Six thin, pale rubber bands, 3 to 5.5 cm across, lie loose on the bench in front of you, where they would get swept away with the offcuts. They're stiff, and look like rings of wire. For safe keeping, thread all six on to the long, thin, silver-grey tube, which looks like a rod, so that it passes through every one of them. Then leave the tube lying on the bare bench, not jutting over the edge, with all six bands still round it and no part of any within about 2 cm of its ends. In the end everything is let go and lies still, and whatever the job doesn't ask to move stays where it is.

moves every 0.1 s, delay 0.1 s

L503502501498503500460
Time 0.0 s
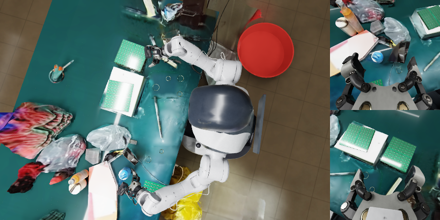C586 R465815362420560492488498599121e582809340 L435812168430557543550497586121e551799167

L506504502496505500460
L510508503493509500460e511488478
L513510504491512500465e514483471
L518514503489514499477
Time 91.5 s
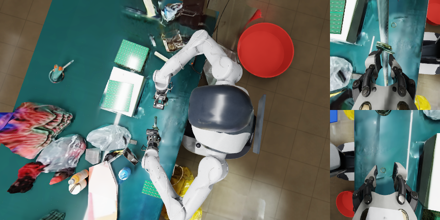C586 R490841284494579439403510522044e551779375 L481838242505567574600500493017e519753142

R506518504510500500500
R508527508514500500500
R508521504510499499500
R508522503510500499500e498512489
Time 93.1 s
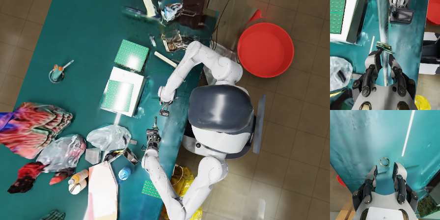C586 R498870291497598483403501524044e546789363 L481838242505567574600500493017e519753142

R501507500503500500500
R502506499502500500500e493498498
R501503500e494497500
R498500500
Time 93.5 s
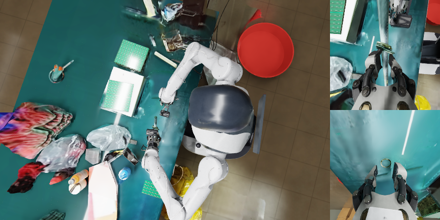C586 R499873292497599486403500524044e545789362 L481838242505567574600500493017e519753142

R497499500
R498499500
R498499499
R498499499
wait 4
R500502500
R500505500
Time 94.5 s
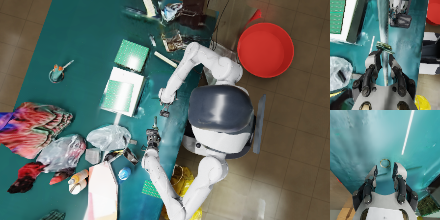C586 R499873291496599486403500524044e544789362 L481838242505567574600500493017e519753142

R500507500
R501508500
R502505500
R502504500
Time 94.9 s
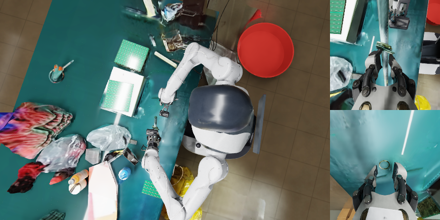C586 R498875292496599486403500525044e544789361 L481838242505567574600500493017e519753142

R502504500
R502504500501499499495
R502502500501499499495
R501501499500500500495
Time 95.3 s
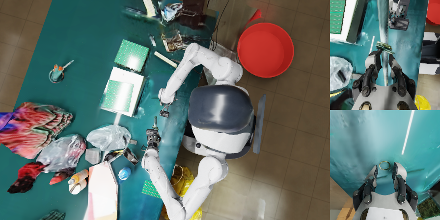C586 R498876292497599487403500524041e544790361 L481838242505567574600500493017e519753142

R501500500500500500495
R501500501500500500495
R501501501500500500495
R501501501500500500495
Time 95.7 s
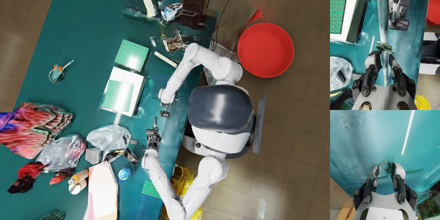C586 R499876291497599487403500524035e544790361 L481838242505567574600500493017e519753142

R501500500500500500495
R500500501500500500495
R500500501500500500495
R500500501500500500495
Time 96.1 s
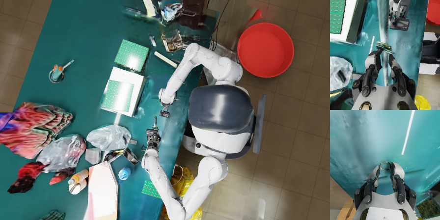C586 R499876291497599487403500524030e544790361 L481838242505567574600500493017e519753142

R500500500500500500495
R500500500500500500508
hold
hold
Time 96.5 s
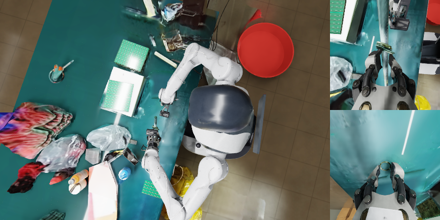C586 R499876291497599487403500524030e544790361 L481838242505567574600500493017e519753142

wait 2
R499490500
R499480499499500500500
R492468495491500501500
R488463493485500502500
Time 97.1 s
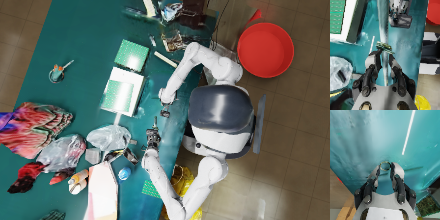C586 R499871291498599484403502524030e545788363 L481838242505567574600500493017e519753142

R485462495483501503500
R485463494482501502500
R485464494482501502500
R484463494482501502500
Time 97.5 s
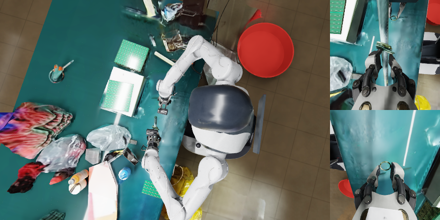C586 R495857287496591460403506523030e548783370 L481838242505567574600500493017e519753142

R485463494482501502500
R484462494482501502500
R484461493482500502500
R483460493482501502500
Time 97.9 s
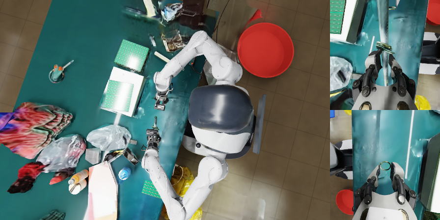C586 R489840282495575434403511520030e551780374 L481838242505567574600500493017e519753142

R483458488482501502500e503502500
R484457484482501501500e500504497
R489461473484500501500
R492466467488500501500
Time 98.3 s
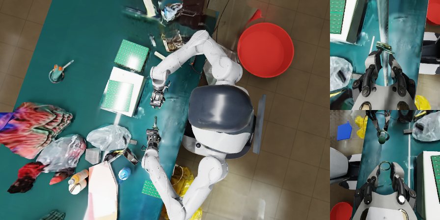C586 R484825277493559419403514519030e551780374 L481838242505567574600500493017e519753142

R495475469492500501500
R497481476495499501500
R499490487
R499495494
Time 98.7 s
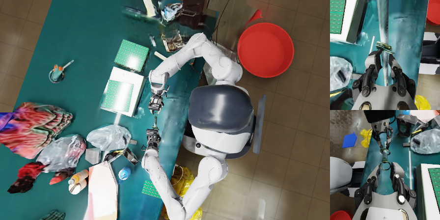C586 R482817268493551414403515517030e548782371 L481838242505567574600500493017e519753142

R500498497
R500498498
R500498498
R500498498
R500498498
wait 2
